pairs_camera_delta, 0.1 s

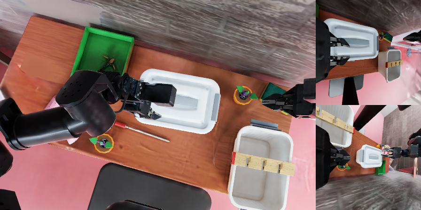R 303 -5 847, -73 3 69, 12 -98 17, 0. L -4 10 881, 48 28 83, -22 96 -20, 30. Camera 1049, 0 -17 -99

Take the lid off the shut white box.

R: rotation rx=+0.0 ry=-0.1 rz=+0.0 | L: position x=+41 y=+35 z=-13 rotation rx=+1.4 ry=-1.2 rz=-1.1 grip=+1
